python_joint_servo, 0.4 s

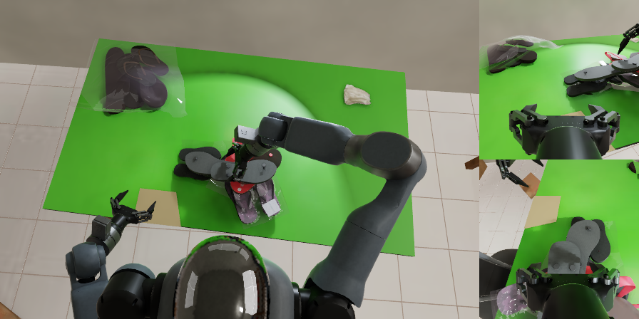R joints -130 -67 76 94 78 -17 -36, 415 41 137, -16 48 -86, 99 9 -13, 98. L joints 110 -80 -73 -136 -13 34 45, 298 322 138, 77 -24 -59, -30 -95 -1, 103. Camera 45 -17 1257, 34 1 -94, 7 -100 1
right.servo_j([-2.267, -1.170, 1.327, 1.637, 1.368, -0.289, -0.631])
right.gripper.move(0.098)
left.servo_j([1.914, -1.389, -1.277, -2.375, -0.225, 0.594, 0.794])
left.gripper.move(0.103)

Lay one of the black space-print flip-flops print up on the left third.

right.servo_j([-2.311, -1.200, 1.331, 1.623, 1.370, -0.283, -0.591])
right.gripper.move(0.097)
